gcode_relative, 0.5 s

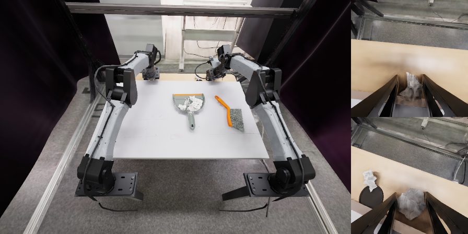R 642 -174 -8, 50 20 -84, 37 -93 0, 57. L 633 213 -7, 49 6 -87, 11 -99 -1, 49. Camera -83 65 553, 58 -1 -81, 0 -100 1

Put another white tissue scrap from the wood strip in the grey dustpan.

T1 G91 G1 X0.2 Y0.3 Z0.1 A0.2 B0.0 C0.0 S50.8
T2 G91 G1 X-0.4 Y1.2 Z-0.1 A0.2 B0.1 C0.2 S43.4
